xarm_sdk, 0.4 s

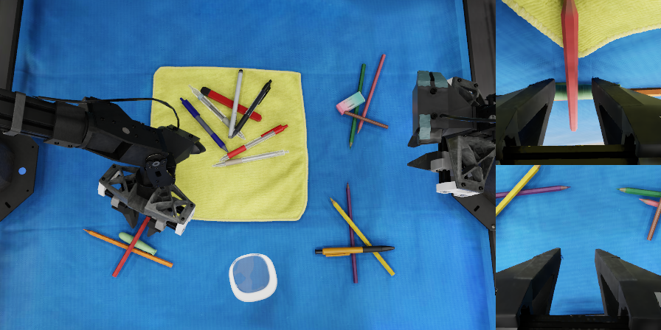R 0 -253 166, 0 37 -93, 100 -8 -3, 25. L -94 173 23, -43 21 -88, -44 -90 0, 26. Camera -162 4 791, 22 -1 -98, 1 -100 2
right.set_servo_cartesian([0.3, -252.5, 165.9, -178.1, -21.3, 84.7])
right.set_gripper_position(317)
left.set_servo_cartesian([-94.5, 173.4, 23.2, -179.7, 28.4, -26.0])
left.set_gripper_position(330)

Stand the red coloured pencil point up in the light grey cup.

right.set_servo_cartesian([0.3, -252.8, 165.8, -178.1, -21.3, 84.6])
right.set_gripper_position(330)
left.set_servo_cartesian([-95.3, 174.6, 13.8, -179.5, 28.6, -26.2])
left.set_gripper_position(335)
